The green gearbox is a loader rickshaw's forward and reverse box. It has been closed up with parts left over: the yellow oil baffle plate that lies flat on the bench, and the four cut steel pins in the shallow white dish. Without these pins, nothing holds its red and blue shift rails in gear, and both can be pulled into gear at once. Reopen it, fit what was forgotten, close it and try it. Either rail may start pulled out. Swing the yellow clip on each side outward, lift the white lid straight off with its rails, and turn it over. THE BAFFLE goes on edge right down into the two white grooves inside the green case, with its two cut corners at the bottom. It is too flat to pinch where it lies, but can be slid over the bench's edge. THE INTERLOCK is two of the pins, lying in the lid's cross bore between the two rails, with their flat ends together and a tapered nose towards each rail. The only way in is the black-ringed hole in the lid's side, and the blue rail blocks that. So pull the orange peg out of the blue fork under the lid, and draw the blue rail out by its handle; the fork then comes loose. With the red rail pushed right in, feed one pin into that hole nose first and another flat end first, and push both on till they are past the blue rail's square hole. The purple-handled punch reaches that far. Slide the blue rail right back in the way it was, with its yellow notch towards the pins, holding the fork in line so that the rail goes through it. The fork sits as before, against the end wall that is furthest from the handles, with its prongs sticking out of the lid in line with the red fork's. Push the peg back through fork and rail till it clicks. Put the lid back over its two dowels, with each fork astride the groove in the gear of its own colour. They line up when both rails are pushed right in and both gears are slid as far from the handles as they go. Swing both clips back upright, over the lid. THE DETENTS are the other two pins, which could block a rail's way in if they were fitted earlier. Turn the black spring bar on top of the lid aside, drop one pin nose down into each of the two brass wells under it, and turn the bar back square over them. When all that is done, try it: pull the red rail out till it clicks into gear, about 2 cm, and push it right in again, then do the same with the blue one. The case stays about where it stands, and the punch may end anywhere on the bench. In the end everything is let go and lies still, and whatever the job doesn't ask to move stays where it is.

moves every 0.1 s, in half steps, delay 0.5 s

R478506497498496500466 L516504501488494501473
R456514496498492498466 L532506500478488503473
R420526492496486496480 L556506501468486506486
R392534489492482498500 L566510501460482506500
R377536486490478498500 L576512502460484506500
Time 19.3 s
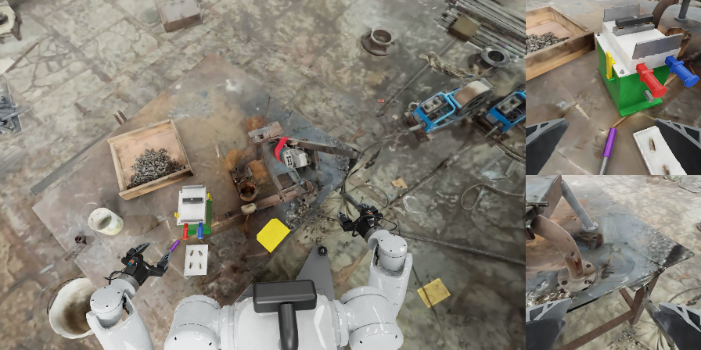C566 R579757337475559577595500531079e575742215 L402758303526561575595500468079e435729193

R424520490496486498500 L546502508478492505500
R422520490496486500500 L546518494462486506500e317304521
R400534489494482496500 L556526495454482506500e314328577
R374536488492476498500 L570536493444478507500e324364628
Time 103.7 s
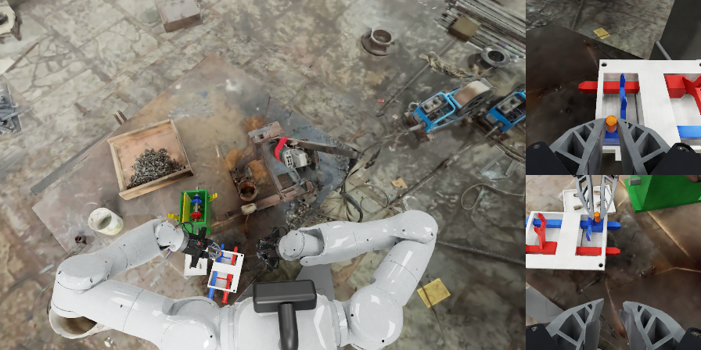C566 R493765299447584511519500598020e604695298 L455781299569571486480500402009e391671265

L500492500
L498484500
L498478500
L498478500
L500470500
L500460500
L520462499
L538470500
L566484493
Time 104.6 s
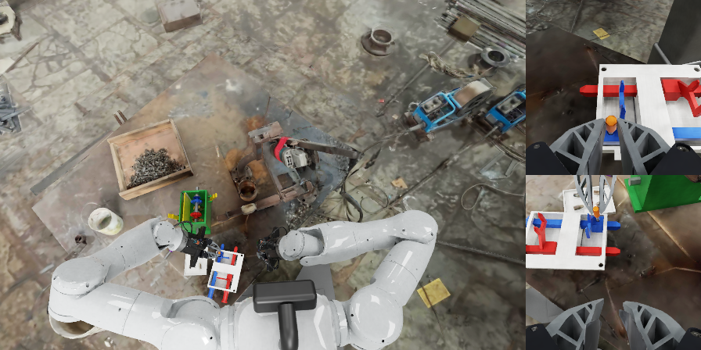C566 R493765299447584511519500598020e604695298 L454778299568571485479500402009e390669262

L586496492
L583504486
L567510485
L541520488
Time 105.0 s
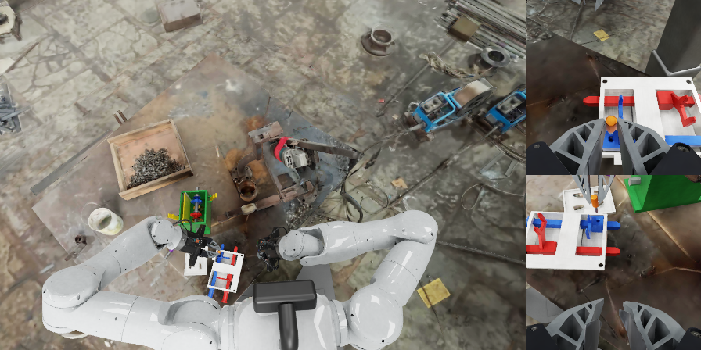C566 R493765299447584511519500598020e604695298 L458771299569571486480500402009e389667259

L522528491
L506530494
L500526498
L498516500
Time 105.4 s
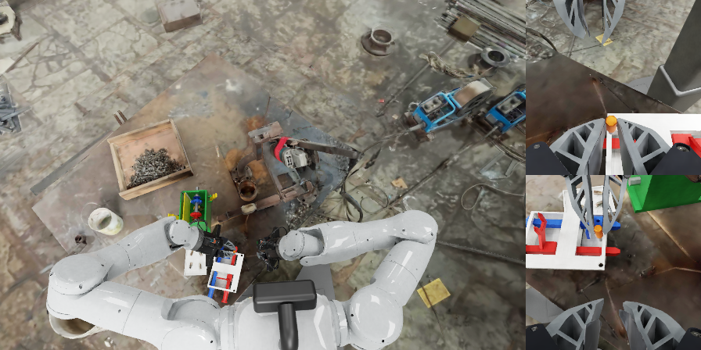C566 R493765299447584511519500598020e604695298 L473771298569572487480501402009e392666266

L498506500
hold
hold
hold
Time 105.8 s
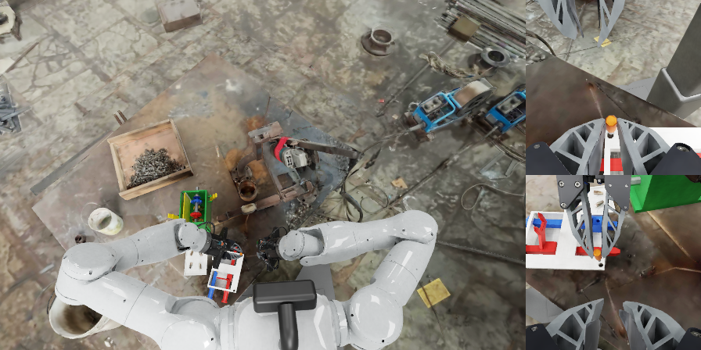C566 R493765299447584511519500598020e604695298 L476776297569571486480500402009e394667272

hold
L500502502
hold
L502502502
hold
L500506500
L500508500
L500508500
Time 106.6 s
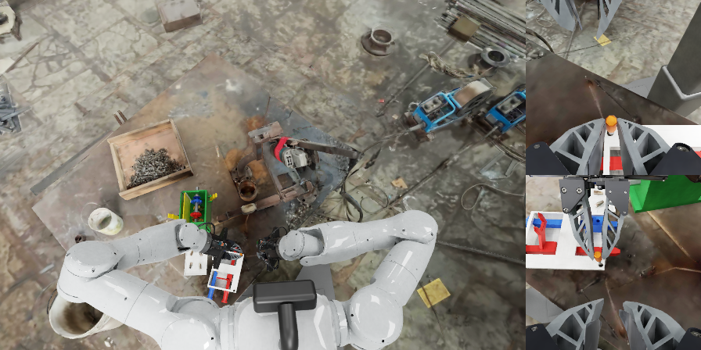C566 R493765299447584511519500598020e604695298 L476777297569571486480500402009e394668273

L500506500
L500506500
L500508500
L500508500
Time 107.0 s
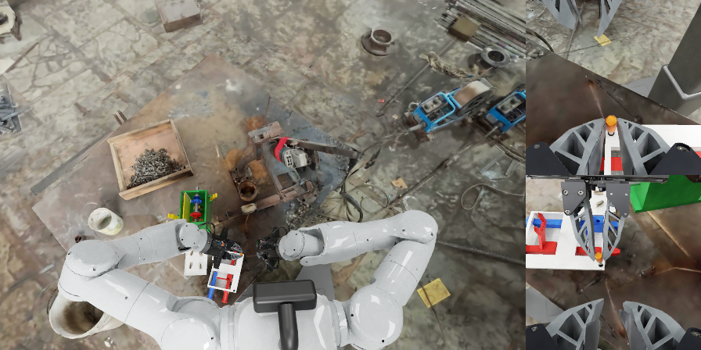C566 R493765299447584511519500598020e604695298 L476778297569571486480500402009e395668273

L500506500
L498506500
L498508500
L498510500
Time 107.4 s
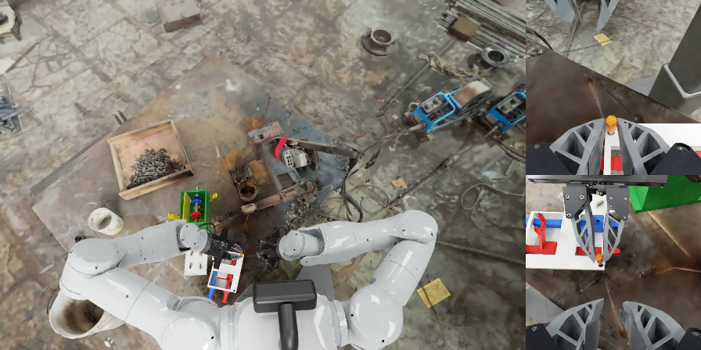C566 R493765299447584511519500598020e604695298 L476779298569571486480500402009e395669274

L498508500
L498508500
L498508500
L498510498
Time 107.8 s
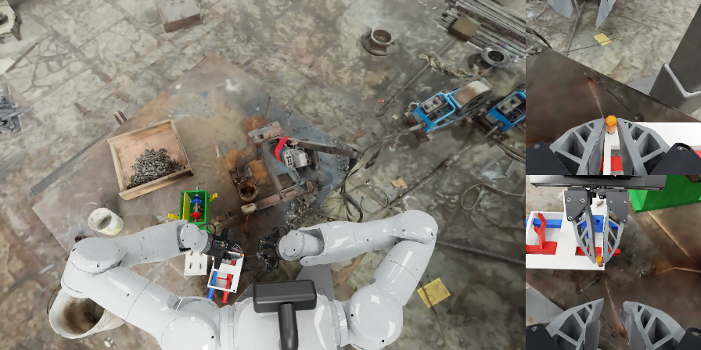C566 R493765299447584511519500598020e604695298 L476780297569571486480500402009e395669275

L500508498e509494514
L500506500e511494515
L498508500
L498510498
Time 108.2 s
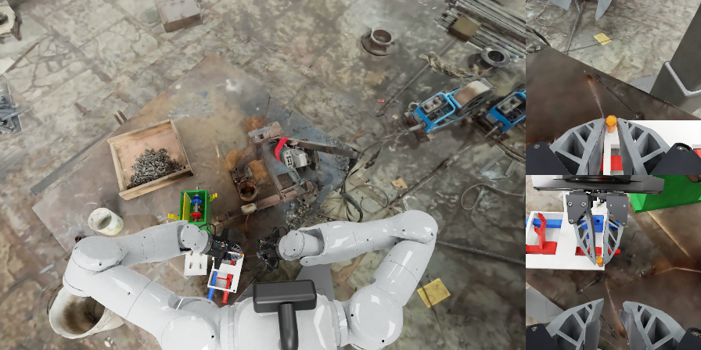C566 R493765299447584511519500598020e604695298 L476781297569571486480500402009e396670276

L500500500
L500500500500500500492
L500500500
L498498498
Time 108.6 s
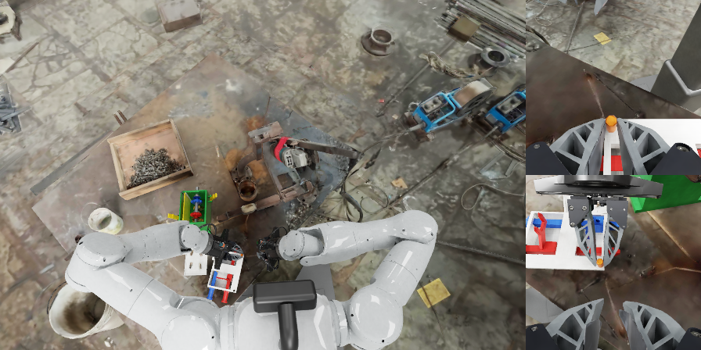C566 R493765299447584511519500598020e604695298 L476783298569571486479501402009e397670278

L496496498
L498496498
hold
hold
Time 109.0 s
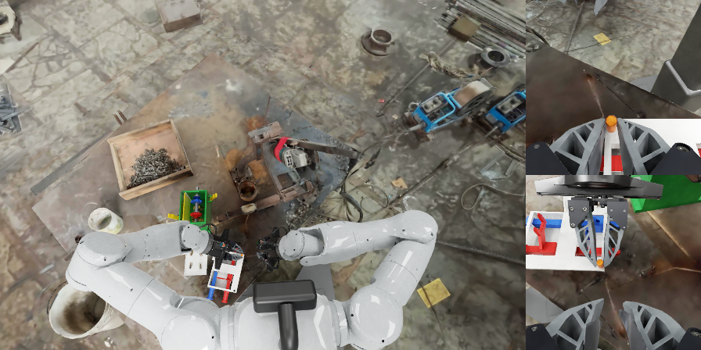C566 R493765299447584511519500598020e604695298 L476783297569571486479501402009e397670278

hold
L500498498500500500514
L500500498500500500511
L500500500500500500507
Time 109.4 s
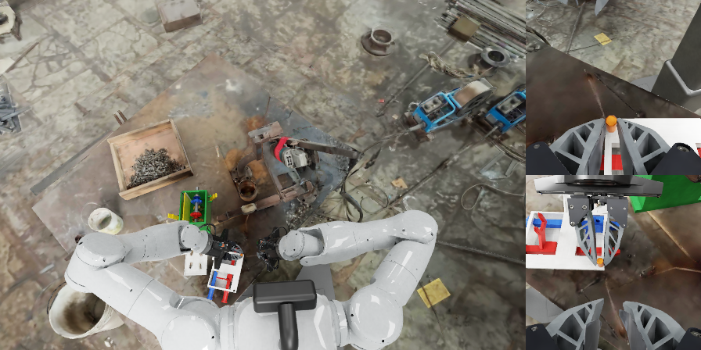C566 R493765299447584511519500598020e604695298 L476782298569571486479501402009e397670278

hold
hold
hold
L496478500
L492456502
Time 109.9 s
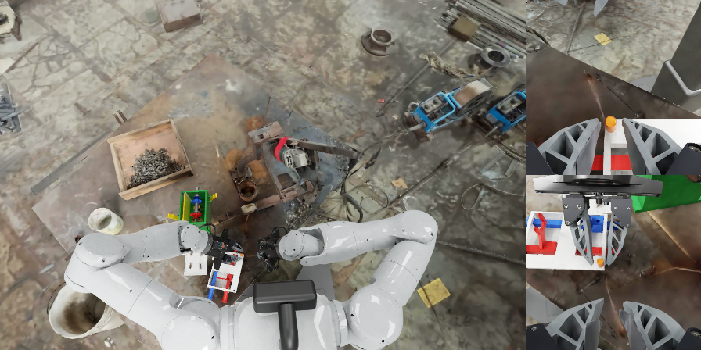C566 R493765299447584511519500598020e604695298 L476782297569571486479501402019e397669277

L480446493492484510511
Re498482508 L469446481483472519511
Re496478510 L462454464473458525506
L452464458468446533500
L443472441463442528500
L435478433461440522500e524414451
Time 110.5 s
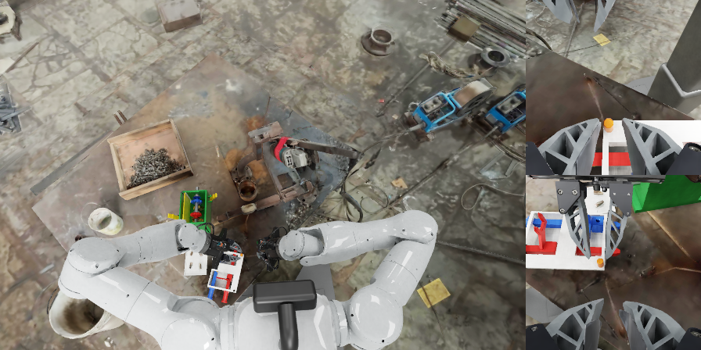C566 R493765299447584511519500598020e603695298 L474777297568572486481498402022e395666272

R484498497498500498500 L419498426458440508500
R466496494498500496500e454492536 L414514420456442492500
R434492491500500492500e411496558 L419532434452440490500
R414492488501500488500 L426540448448440494500
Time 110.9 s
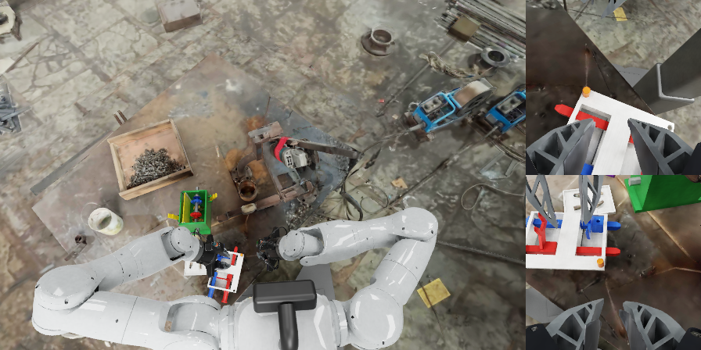C566 R493765299447584511519500598020e602692300 L463768287555583490523473407030e392656255

R399488483498498490500 L444542461450446496500
R397490483498498490500 L451540470454452498500
R412506488498498492500e383486528 L481542477468468498500
R428520493498498494500e407484516 L503546480480480499500
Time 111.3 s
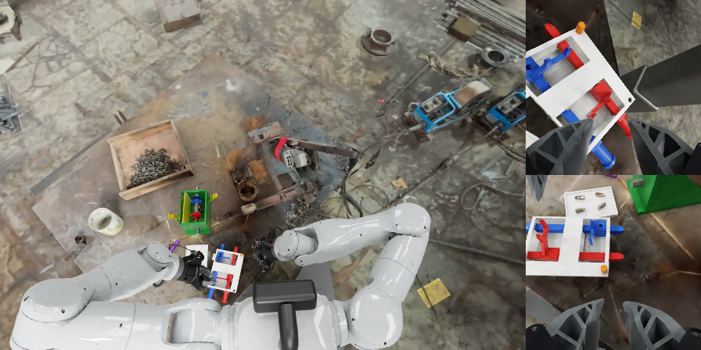C566 R487765298451586510521501598020e592693305 L448770272561578487557445438030e394648250

R458536506 L519534489492490498500
R470544505 L516524495
R484538501 L508512498
R490526498e482498501 L502504500
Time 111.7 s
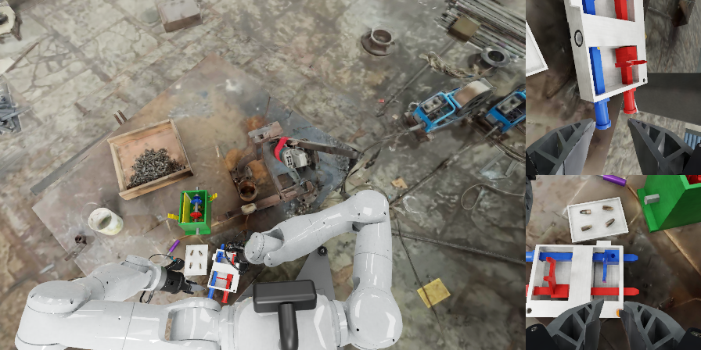C566 R467764294457590508520501598020e570694314 L440778265568572485569430480030e391655249

R496512500e490490502
R500504504
hold
hold
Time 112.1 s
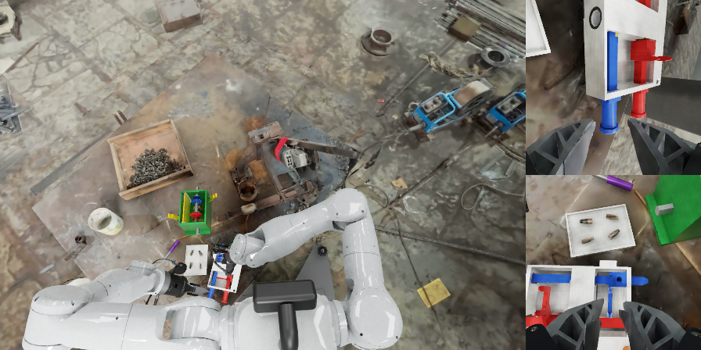C566 R461771295459591508520500598020e559694315 L443783264570570486569429486030e388662248

hold
R488512501 L506510498
R478526501 L514518497
R478538499 L520520495
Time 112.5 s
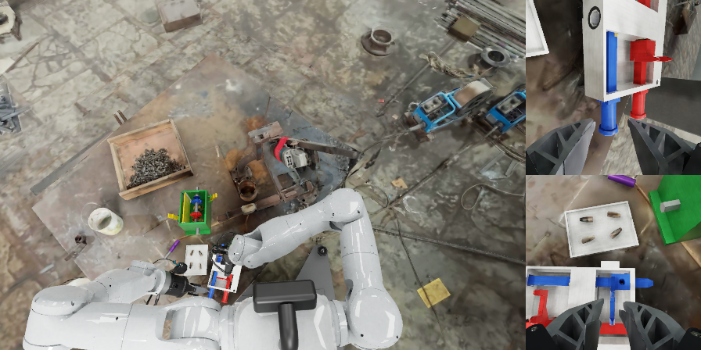C566 R460773295459591508520501598020e556694315 L443783264570570486569429486030e388663248

R482542501 L520522495
R486536501 L518518495
R488528499 L514514497
R494516498 L506506498
R498506498
R500502498500500500488 L498500500500500500470
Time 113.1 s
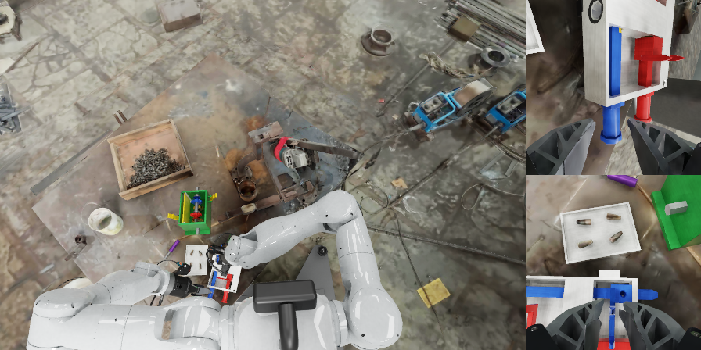C566 R455780296459591508520500598020e553697314 L446787263569571486569429485030e387667247

R500500498500500500488 L500500500500500500470
R500500498500500500495 L500500500500500500484
L500500500500500500485
L500500500500500500485
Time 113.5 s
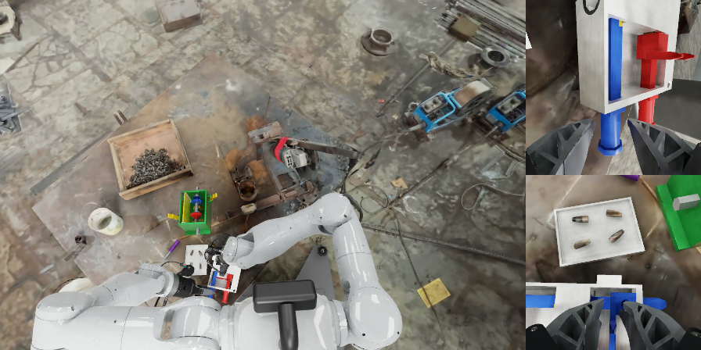C566 R454783296459591508520500598020e551699313 L448789263569570486569429486030e387670245

hold
hold
hold
hold
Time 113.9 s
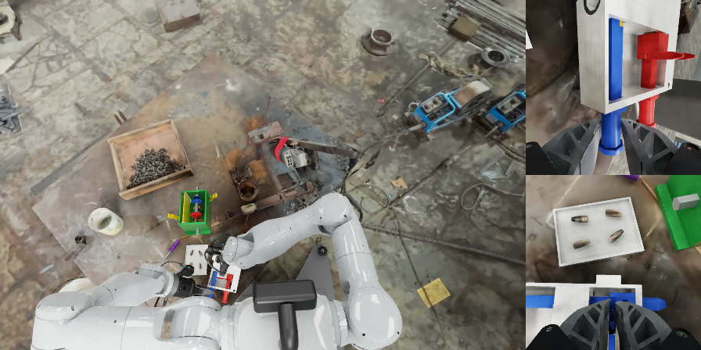C566 R454783296459591508520500598007e551699313 L448789263569571486569429486016e387670245

hold
L498500492
L495498482
L493498472
L494498464
L496498462
L496498462
L496498462
L496496460
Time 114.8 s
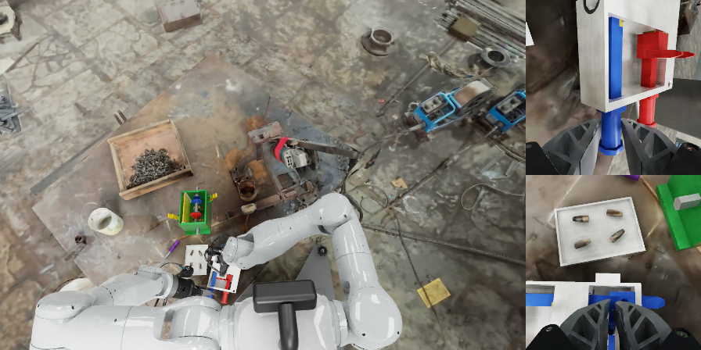C566 R454783296459591508520500598008e551699313 L447789261569571487569429485016e387668246

L496496468
L497498478
L501498488
L500498494
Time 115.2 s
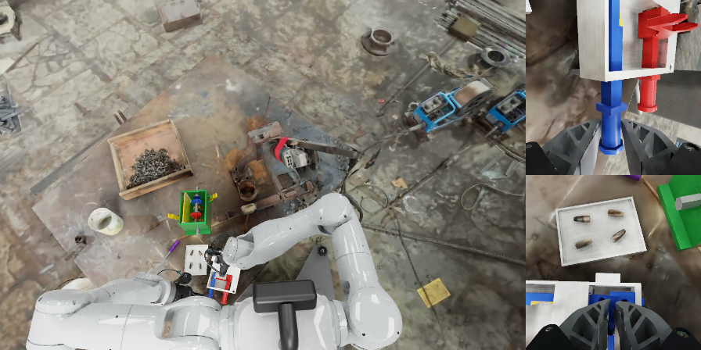C566 R454783296459591508520500598008e551699313 L446789255569571487569429485016e387666247

R500500502500500500493 L502498496
R500500502500500500493 L502498496
L502498496
L502496496
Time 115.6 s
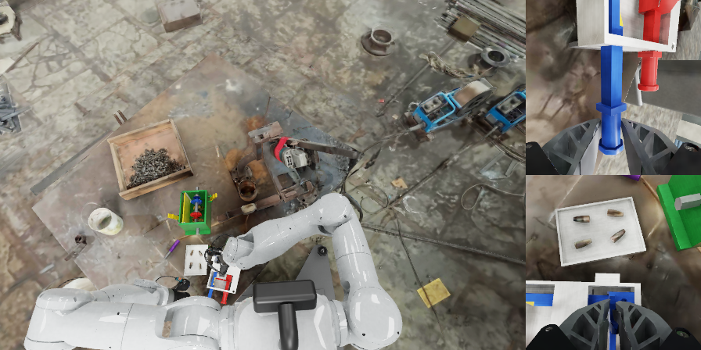C566 R454783296459591508520500598008e551699313 L445789251569571486569429485016e388665248

L502496496
L499498484
L495498470
L494498460
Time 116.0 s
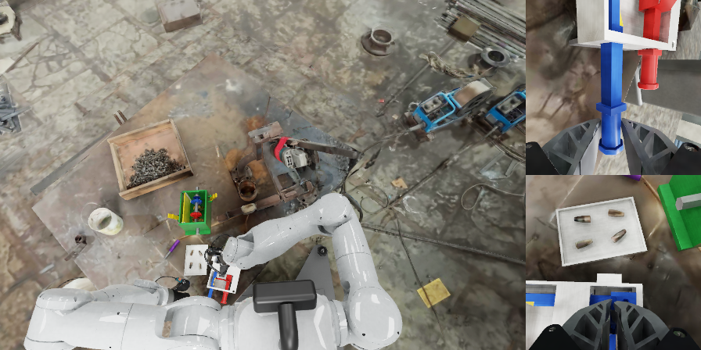C566 R454783295459591508520501598005e551699313 L445789250569571486569429485016e388665248

L494498458
L494498458
L494498460
L495502472502500498490
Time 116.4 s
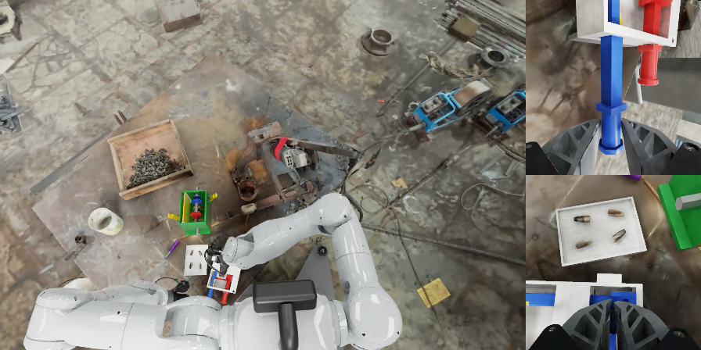C566 R454783296459591508520501598005e551699313 L445789248569571486569429485016e388664248

L497506482506500498490
L498504490
Re498490502 L500502496
Re496490502
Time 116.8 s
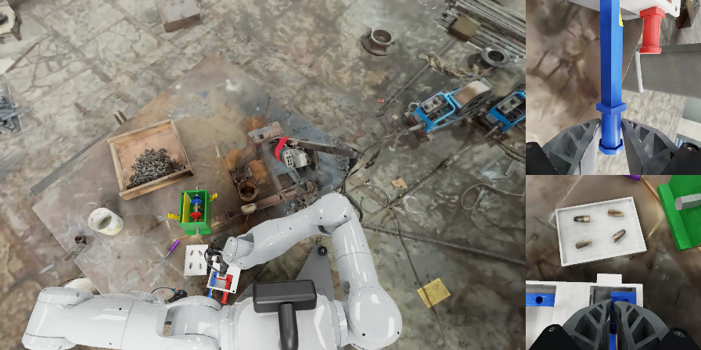C566 R454783296459591508520500598005e551699313 L443789240569571486569429485016e388664249

hold
hold
R498500496
R498500496
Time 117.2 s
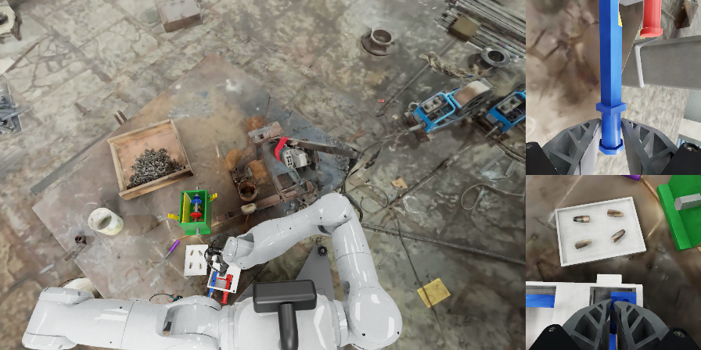C566 R454783296459591508520500598005e550699313 L443790237570571488569429483016e388664249

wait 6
R500488492 L500498500500500500515
R499476486 L500498500500500500515
R497448488 L500500500500500500511
R496428494
R512426507502500504496 L484484501
R529436515502500506496 L470468505
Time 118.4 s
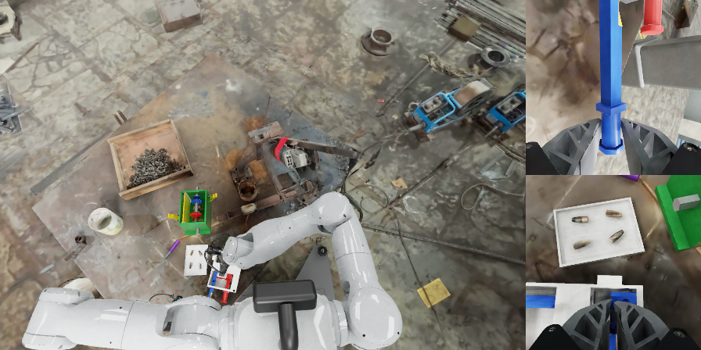C566 R454783296459591508521500598005e550697314 L443790237570571488569429483018e388665249

R563466529502500508496 L457466520506502504490
R586486538503500512496 L456468534512506505490
R604502543504502510496e631480482 L475488553524510507495
R606504541502502510496e632478470 L493510568533512512500
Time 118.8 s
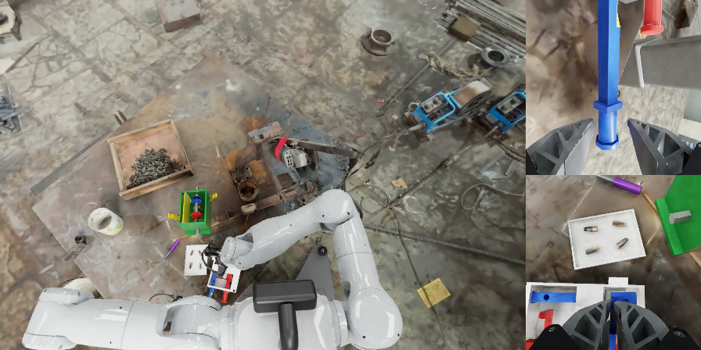C566 R454771294459591508520500598005e554693315 L442789237570570488568429483029e388663249

R590504536502500508496 L494514592543506524500
R575504530500502506496 L483514611550500538500
R549502518 L475508615544490542500
R533502512502502502496 L469502615538480542500
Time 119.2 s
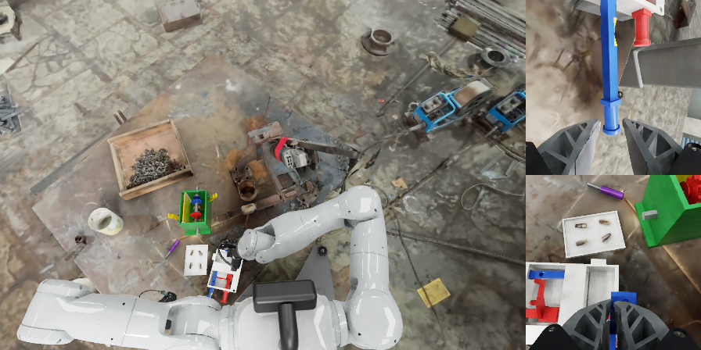C566 R470766301451587510520500598005e572688314 L434784244567573492570433474020e391656252

R514500505 L467502615532476536500
R506500500 L475500613527476525500
L479502599521478519500
L482500585517482515500
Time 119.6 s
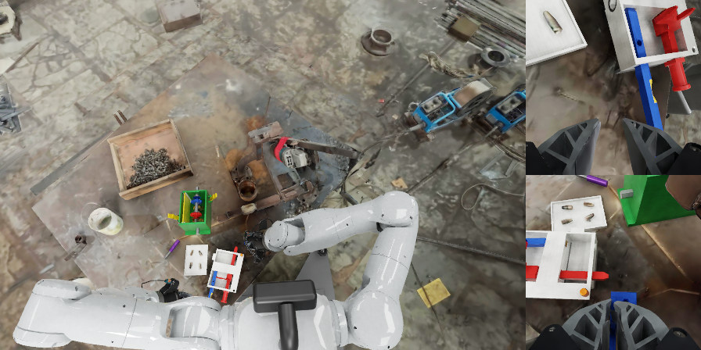C566 R485767307448584510520501598005e590685308 L430788265546587518583465457020e392652251

L489500556512488509500
L494500536508494506500
L493500518504496504500
L498498508
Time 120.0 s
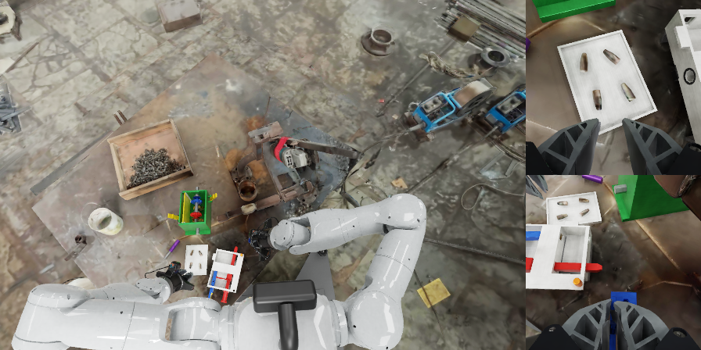C566 R486767308447584511520500598005e593684307 L422789288520589541594493468020e391654249

L496498502
hold
hold
hold
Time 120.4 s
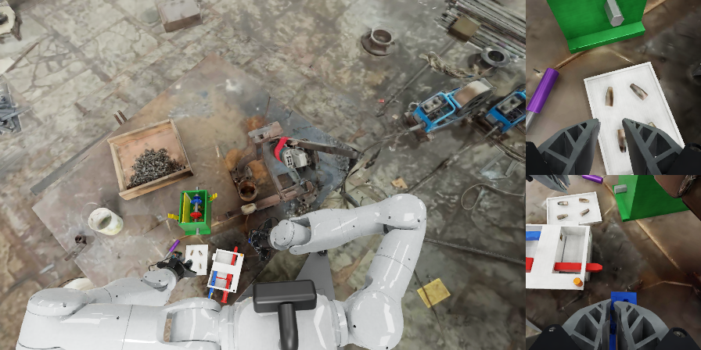C566 R486767308447584511520500598005e594684307 L421789295514587547596499473020e390657247

L500514510500504500500
L501528518500508500500
L503532522500506500500
L503532520
L505524516
L504520510
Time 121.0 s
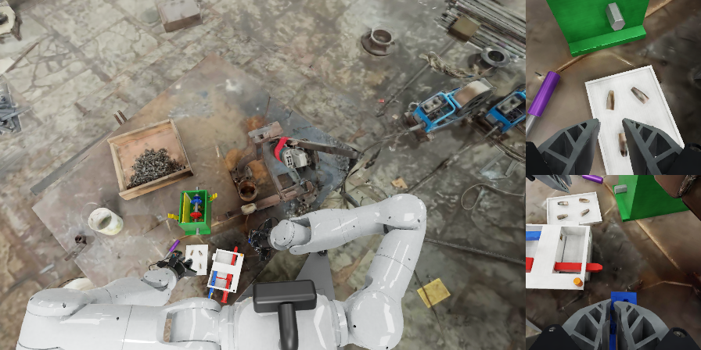C566 R486767308447584511520500598005e594684307 L421789296514587548596500473020e389659247

L500510506
L498504502
hold
hold
